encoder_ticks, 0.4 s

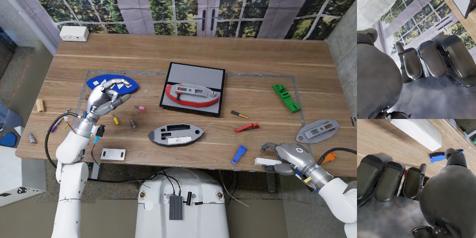R joints -102 -30 33 -114 -33 36 22, 318 -328 64, 6 33 -94, -99 15 -1, 45, tips -71 -137 228, -70 -194 229, -31 -144 132, -12 -150 120, 3 -158 114. L joints 68 13 -10 -97 -15 -23 -32, 498 168 270, 11 -99 7, 99 11 -12, 38, tips -70 141 222, -69 189 223, -29 146 128, -12 151 120, 5 160 111. Camera 121 -9 855, 42 1 -91, 0 -100 -2
882,1703,2419,749,1675,2454,2302,45,-71,-137,228,-70,-194,229,-31,-144,132,-12,-150,120,3,-158,114,2823,2199,1937,947,1872,1783,1689,38,-70,141,222,-69,189,223,-29,146,128,-12,151,120,5,160,111

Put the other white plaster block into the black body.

912,1701,2381,815,1631,2477,2256,43,-71,-136,228,-70,-193,229,-31,-144,132,-12,-150,120,3,-158,114,2823,2199,1937,947,1872,1783,1689,40,-69,141,222,-68,188,223,-29,146,128,-12,151,121,5,160,111
